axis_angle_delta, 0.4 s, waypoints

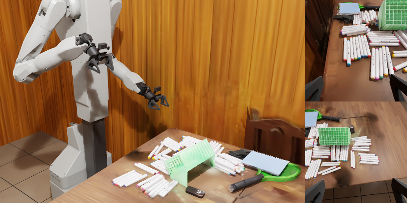R 439 -213 522, 78 1 -63, 0 -100 -2, 89. L 450 242 187, 93 -1 -38, -2 -100 -1, 89. Base. Head 0 42. Camera 1693 -1203 920, -64 69 -34, 73 68 0

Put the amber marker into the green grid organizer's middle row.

right position: 0.0 0.0 0.0; rotation: -0.08 0.47 -0.88 0.1
left position: 0.0 0.0 0.0
base: 2.0 0.0 -1.0
